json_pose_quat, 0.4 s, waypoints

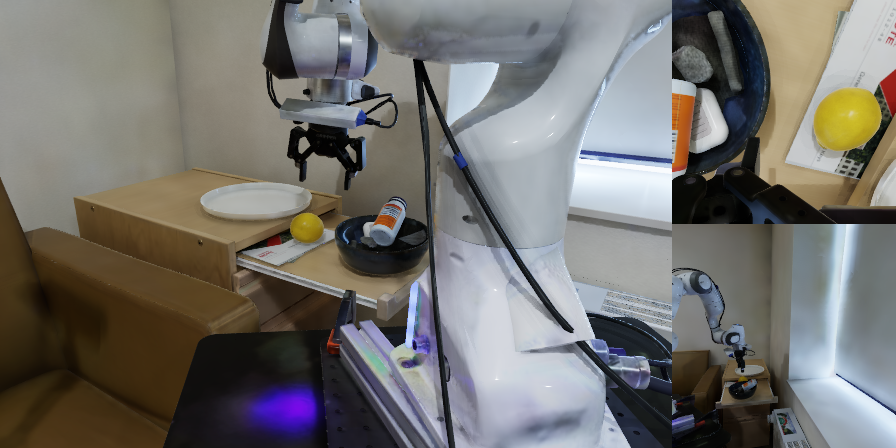R 551 123 145, 12 6 -99, 38 92 10, 84. Camera -412 173 412, 94 -7 -34, -7 -100 0
{"arm": {"position": [0.551, 0.123, 0.145], "rotation": [0.053, 0.196, 0.978, 0.042], "gripper": 0.084}}

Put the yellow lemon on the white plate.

{"arm": {"position": [0.589, 0.154, 0.093], "rotation": [0.056, 0.241, 0.968, 0.038]}}
